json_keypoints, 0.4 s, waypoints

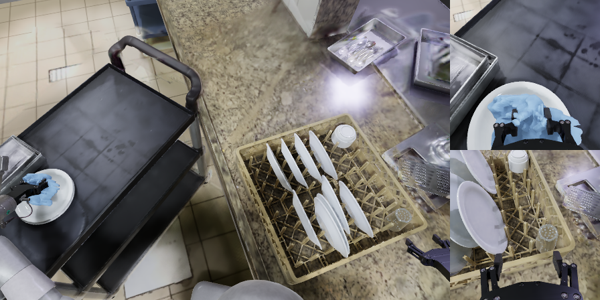R 364 -441 230, 77 27 -58, 35 -94 3, 71. L 323 754 154, 73 15 -67, 21 -98 1, 36. Camera 92 61 1041, 48 10 -87, 21 -98 0
{"right": {"points": [272.0, -473.0, 299.8, 348.5, -398.1, 229.2, 380.2, -482.9, 231.6]}, "left": {"points": [235.0, 735.4, 233.6, 328.4, 726.0, 153.7, 316.6, 781.1, 153.4]}}

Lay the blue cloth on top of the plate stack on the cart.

{"left": {"points": [227.2, 738.0, 233.6, 316.4, 746.6, 153.2, 312.2, 766.1, 153.2]}}
